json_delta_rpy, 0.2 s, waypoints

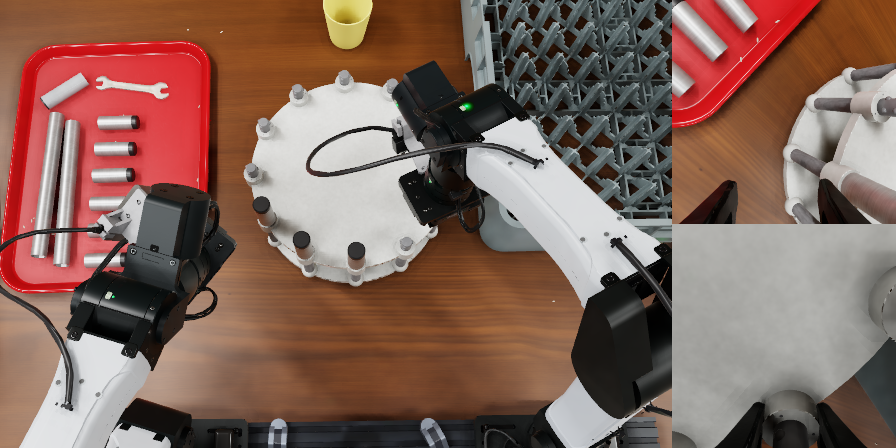R 298 -106 122, 0 -3 -100, 40 -92 3, 26. L 247 195 155, 52 -5 -85, 63 -65 42, 40. Camera 27 36 915, 30 -1 -95, -1 -100 0

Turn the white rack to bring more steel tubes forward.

{"right": {"position": {"x": 26.2, "y": 1.4, "z": 5.0}, "rotation": {"roll": 2.0, "pitch": 0.2, "yaw": 18.2}, "grip": 0.15}, "left": {"position": {"x": -13.2, "y": -4.5, "z": 7.0}, "rotation": {"roll": 7.7, "pitch": -6.8, "yaw": -5.5}, "grip": 0.44}}
